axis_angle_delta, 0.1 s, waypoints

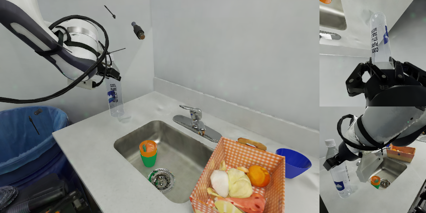R 550 345 358, 73 23 -64, -30 95 1, 66. Camera 193 -345 614, 60 64 -49, 72 -69 -3

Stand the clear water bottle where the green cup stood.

position: -0.9 0.3 -0.1; rotation: 0.23 -0.94 0.26 2.8; gripper: 2.6
